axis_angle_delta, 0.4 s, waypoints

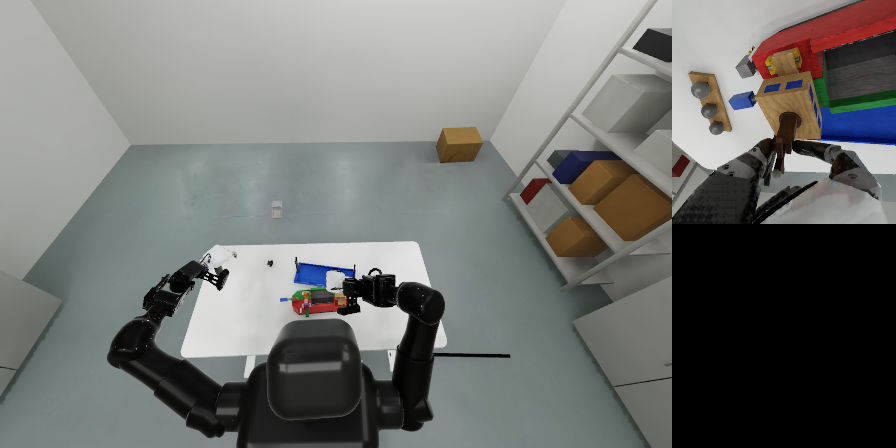R 414 -95 148, 28 -29 -92, 31 93 -20, 12, tips -1 129 191, -1 165 211, -15 121 160, -37 126 155, -59 132 151. L 511 375 185, 19 -9 -98, 89 -41 21, 72, tips 4 86 198, 5 187 209, 18 115 159, 40 119 155, 62 123 151. Camera -51 -45 1141, 63 -3 -77, -3 -100 2

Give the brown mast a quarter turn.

right position: 0.1 -0.3 -0.1; rotation: 0.01 0.02 1.00 17.0; gripper: 0.0; index: 0.0 0.0 0.0
left position: 0.0 0.0 0.0; rotation: 0.15 -0.23 0.96 0.1; gripper: 7.7; thumb: 0.0 0.1 0.0; index: 0.0 -0.1 0.0
